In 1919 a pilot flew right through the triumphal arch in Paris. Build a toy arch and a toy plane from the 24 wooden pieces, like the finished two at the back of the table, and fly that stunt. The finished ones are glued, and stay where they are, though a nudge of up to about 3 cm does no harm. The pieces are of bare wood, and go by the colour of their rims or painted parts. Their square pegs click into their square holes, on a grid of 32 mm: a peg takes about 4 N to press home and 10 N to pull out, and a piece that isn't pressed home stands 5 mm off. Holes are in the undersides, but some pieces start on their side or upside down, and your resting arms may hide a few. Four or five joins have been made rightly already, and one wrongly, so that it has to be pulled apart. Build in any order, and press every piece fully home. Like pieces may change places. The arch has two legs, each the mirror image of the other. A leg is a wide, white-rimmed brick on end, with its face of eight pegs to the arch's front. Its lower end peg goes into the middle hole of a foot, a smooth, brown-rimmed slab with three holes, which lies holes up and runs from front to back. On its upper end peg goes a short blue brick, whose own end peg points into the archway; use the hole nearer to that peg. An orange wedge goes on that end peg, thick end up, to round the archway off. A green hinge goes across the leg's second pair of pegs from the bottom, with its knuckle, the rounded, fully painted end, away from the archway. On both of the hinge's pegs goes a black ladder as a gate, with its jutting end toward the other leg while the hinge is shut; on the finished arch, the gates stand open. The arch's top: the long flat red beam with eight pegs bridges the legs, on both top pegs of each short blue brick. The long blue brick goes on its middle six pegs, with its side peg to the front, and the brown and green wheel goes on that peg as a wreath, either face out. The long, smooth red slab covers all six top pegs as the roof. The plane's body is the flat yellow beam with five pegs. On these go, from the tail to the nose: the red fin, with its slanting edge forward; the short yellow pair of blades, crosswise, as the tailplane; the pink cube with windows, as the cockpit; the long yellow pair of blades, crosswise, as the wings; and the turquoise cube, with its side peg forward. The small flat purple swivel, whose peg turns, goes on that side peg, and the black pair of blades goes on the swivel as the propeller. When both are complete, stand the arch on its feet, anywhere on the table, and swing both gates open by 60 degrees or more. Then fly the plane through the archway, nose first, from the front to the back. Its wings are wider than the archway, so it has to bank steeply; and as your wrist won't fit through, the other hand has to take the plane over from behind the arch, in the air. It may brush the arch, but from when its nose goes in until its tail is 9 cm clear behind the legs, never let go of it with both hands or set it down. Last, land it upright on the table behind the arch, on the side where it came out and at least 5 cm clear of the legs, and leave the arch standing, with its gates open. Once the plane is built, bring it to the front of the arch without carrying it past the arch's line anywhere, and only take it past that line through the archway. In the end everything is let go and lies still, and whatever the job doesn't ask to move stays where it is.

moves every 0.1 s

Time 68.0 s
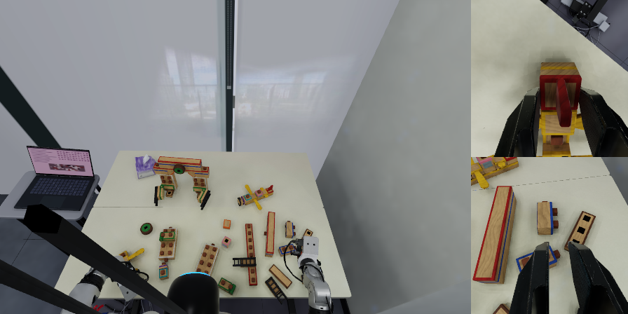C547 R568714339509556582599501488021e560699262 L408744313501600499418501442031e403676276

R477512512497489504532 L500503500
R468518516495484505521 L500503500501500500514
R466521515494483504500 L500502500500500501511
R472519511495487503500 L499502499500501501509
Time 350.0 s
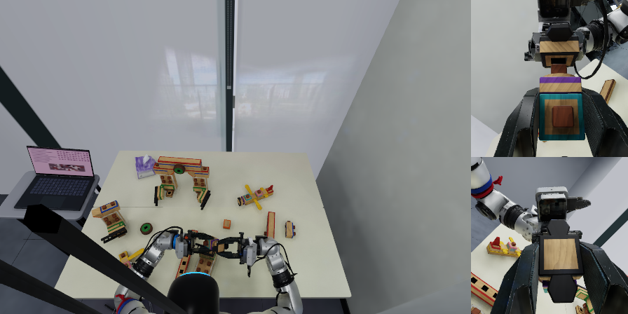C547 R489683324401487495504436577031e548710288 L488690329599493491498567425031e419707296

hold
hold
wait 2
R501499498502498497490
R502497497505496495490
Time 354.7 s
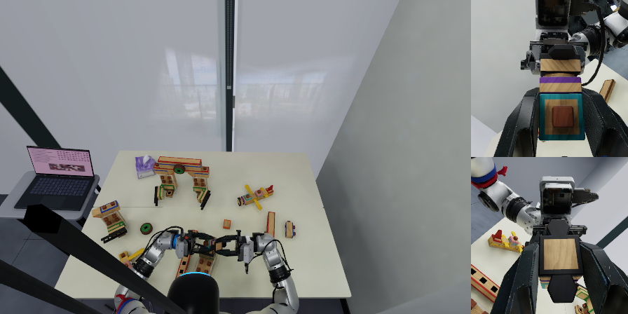C547 R487686327401491492500433574031e546710292 L488691329599493491498566425031e419708296

R499505502498501498490 L503494494502502498490
R499505502 L503494495502502498490
R499505502 L503494495502503497490
R499505501 L503494495502503497490
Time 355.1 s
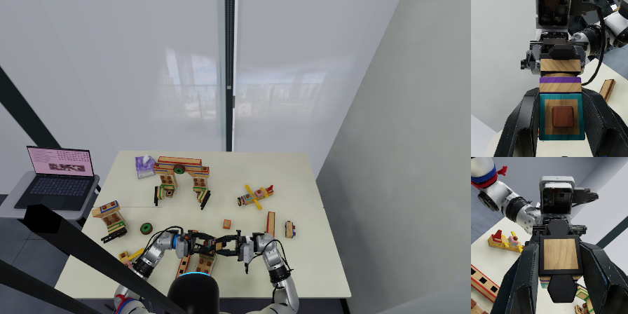C547 R487686327401491492500433574031e546710292 L488691329599493491498566425031e418707296

R499505501 L502495495502502498490
R500505501 L502495495502502498490
R500505501 L502495495502502498490
R500505501 L502495495502502498490
R500505502 L502495495502502498490
R500505502 L502495495502502498490
R500505502 L502495495502502498490
R500505501 L502495495502502498490
R500505501498501498490 L502495495502502498490
R500503501499500499490 L501497497501501499490
R500501500 L500500499500500500490
R500499500500500500490 L500502501499500501490
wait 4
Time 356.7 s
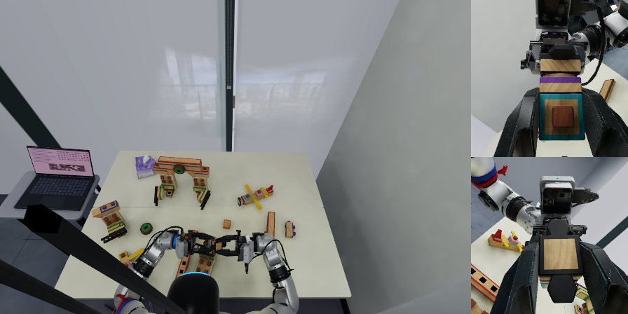C547 R487686327401492492500433574031e546710292 L488690329599493491498566425031e419707296

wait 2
L500500499
R500500499
R500500499500500500514
R500500499500500500512
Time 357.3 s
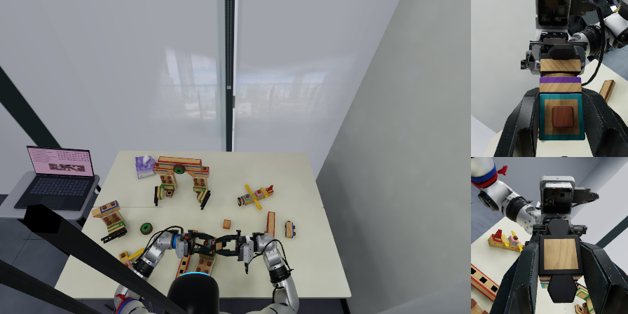C547 R487686327401492492499433575036e546710292 L488690328599493490498566425031e419707296

R500501500500500500510
L499503503
L498503503
L499503503
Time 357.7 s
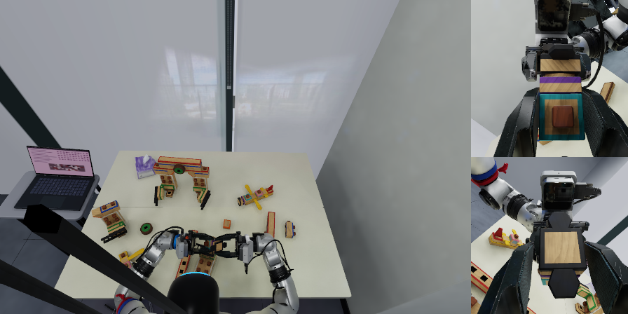C547 R487686327401493492499433574041e546710292 L488690328599492490497566425031e419707296

L499503502
L499502502
L499502501
hold
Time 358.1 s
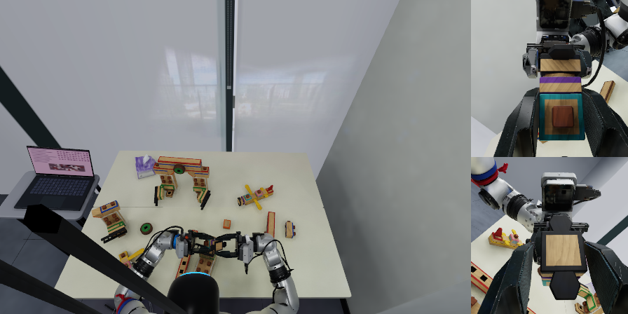C547 R487687327401493493499433574041e546710292 L488690328599493491498566425031e419707296

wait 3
R504499499
R507497498
R512496497
R513495496
